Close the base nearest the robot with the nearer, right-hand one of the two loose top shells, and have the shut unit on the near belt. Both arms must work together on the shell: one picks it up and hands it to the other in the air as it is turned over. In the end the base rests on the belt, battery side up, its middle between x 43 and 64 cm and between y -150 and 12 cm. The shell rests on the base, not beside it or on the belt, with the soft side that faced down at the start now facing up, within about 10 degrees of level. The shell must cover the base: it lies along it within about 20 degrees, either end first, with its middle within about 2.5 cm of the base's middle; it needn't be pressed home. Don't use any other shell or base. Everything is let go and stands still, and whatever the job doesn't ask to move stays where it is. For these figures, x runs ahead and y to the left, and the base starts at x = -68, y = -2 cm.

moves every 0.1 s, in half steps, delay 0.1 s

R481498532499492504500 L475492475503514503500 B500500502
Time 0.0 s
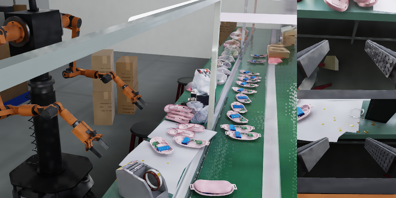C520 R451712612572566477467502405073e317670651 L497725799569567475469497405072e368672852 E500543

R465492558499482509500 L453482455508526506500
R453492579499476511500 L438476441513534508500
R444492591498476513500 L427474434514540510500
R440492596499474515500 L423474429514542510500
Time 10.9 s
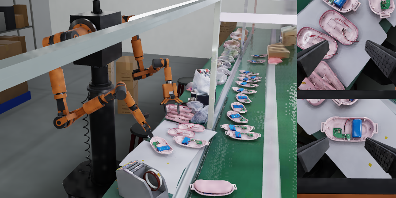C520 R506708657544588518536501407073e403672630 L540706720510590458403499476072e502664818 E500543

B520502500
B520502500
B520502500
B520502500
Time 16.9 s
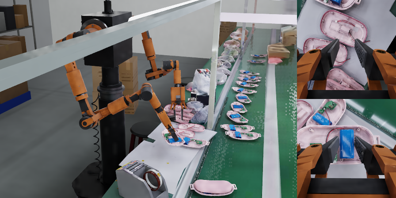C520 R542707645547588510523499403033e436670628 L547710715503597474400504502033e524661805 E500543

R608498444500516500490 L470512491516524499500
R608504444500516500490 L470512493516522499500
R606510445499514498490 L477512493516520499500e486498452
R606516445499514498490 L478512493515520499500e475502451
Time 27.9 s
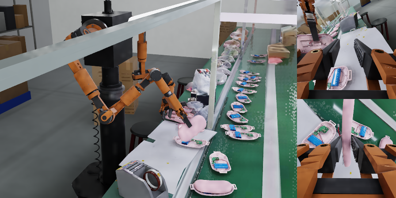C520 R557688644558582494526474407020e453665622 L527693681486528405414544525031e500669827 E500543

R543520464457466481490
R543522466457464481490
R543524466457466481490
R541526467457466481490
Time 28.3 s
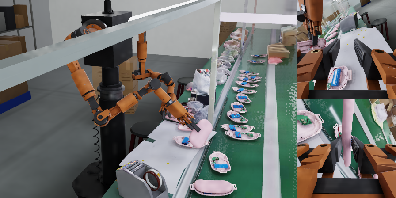C520 R567693637572568487543442431020e447664610 L527693681486528405414544525031e500669827 E500543

R541528471457466481490
R542530473457466481490
R537530477463468483490
R531528481465472484490
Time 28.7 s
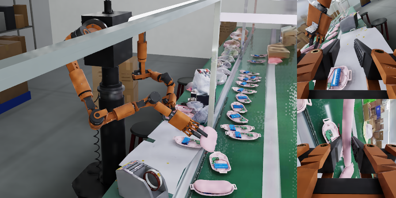C520 R576700632584552488546418466020e442662599 L527693681486528405414543525031e500669827 E500543

R526526485470476487490
R521524488475478488490
R520522491482484491490
R518524492487490494490
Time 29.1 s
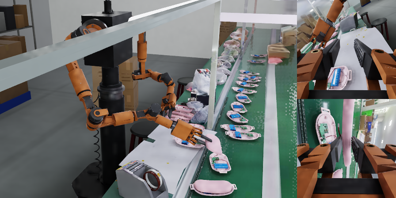C520 R581706629591542494541409492020e440660594 L527693681486528405414543525031e500669827 E500543

R509512497492494496490e497506510
hold
hold
hold
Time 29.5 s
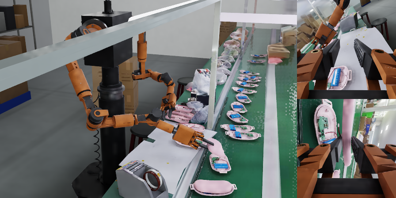C520 R583709626592540495540408499020e440661595 L527693681486528405414543525031e500669827 E500543

hold
R509508497
R520516491
R525522492
R526528491
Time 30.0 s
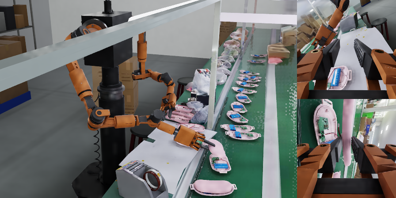C520 R586711626592540495540408498020e442661596 L527693681486528405414543525031e500669827 E500543

R523528492
R517526494
R512522498e504508524
R508520499e502510525
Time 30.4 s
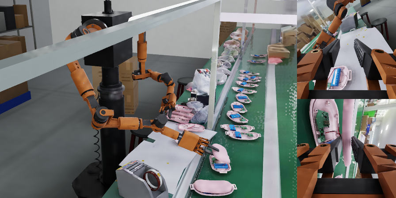C520 R590717624592539495539408498020e445661599 L527693681486528405414543525031e500669827 E500543

R503514501
R500510500
R500504500
hold
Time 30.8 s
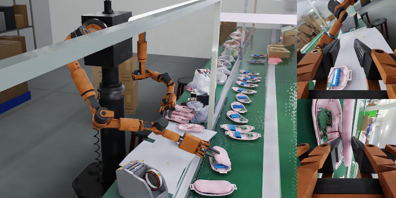C520 R591720624592539495539408498020e446662602 L527693681486528405414543525031e500669827 E500543

hold
hold
R500500500501502502514
R500500500501502502513
R500500500500500500511
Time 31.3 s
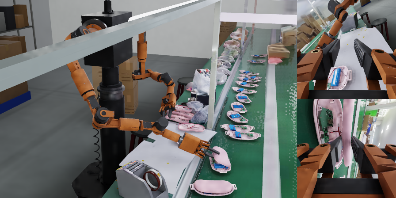C520 R591720624591540495540408498024e446662602 L527693681486528405414543525031e500669827 E500543

hold
hold
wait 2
R496502499501500502500
R490506501500500506500
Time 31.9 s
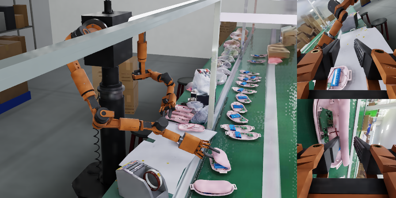C520 R591720624591540495540409498030e446662602 L527693681486528405414543525031e500669827 E500543

R485508501501500508500
R487508498500500506500
R487508498500500506500
R487508500501500508500
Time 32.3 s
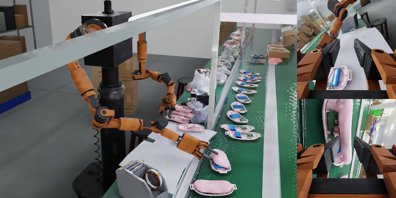C520 R588722624589545495545411497030e446661599 L527693681486528405414543525031e500669827 E500543

R487508500501500508500
R487506500502500506500e491504503
R485504499e480510509
R482502502
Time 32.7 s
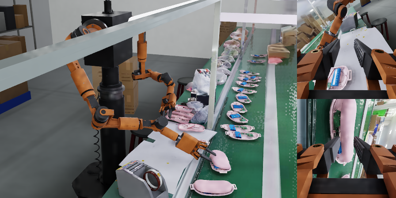C520 R585724624587549495549413497030e445661597 L527693681486528405414543525031e500669827 E500543

R484500501
R483500499
R473494501
R463486502
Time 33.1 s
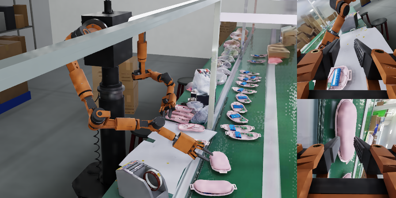C520 R581723625587550496549413497030e441662597 L527693681486528405414543525031e500669827 E500543

R452468502
R445454500
R449444498
R455438498
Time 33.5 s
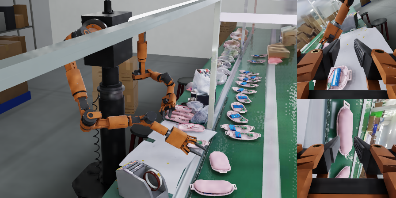C520 R571715626587549496549413497030e432661593 L527693682486528405414543525031e500669827 E500543

R477464500
R493494498
hold
hold
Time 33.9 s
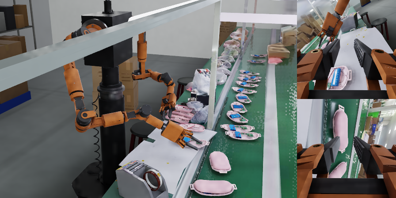C520 R567708626587549496549413497030e429660590 L527693681486528405414543525031e500669827 E500543

hold
hold
hold
hold
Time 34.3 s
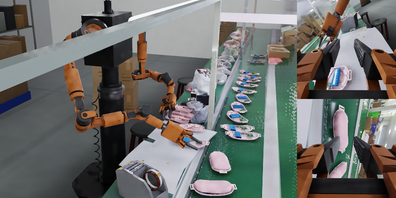C520 R567708626587549496549413497030e428660590 L527693681486528405414543525031e500669827 E500543

hold
hold
hold
hold
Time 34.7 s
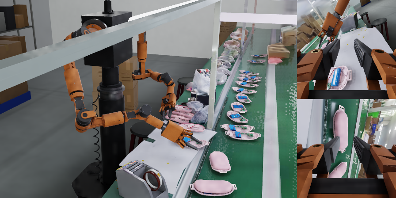C520 R567708626587549496549413497030e428660590 L527693681486528405414543525031e500669827 E500543

hold
hold
hold
hold
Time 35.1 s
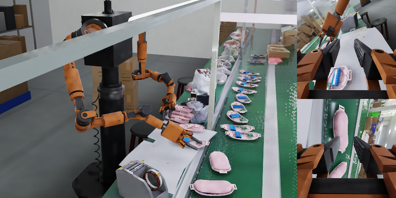C520 R567708626587549496549413497030e428660590 L527693681486528405414543525031e500669827 E500543

done
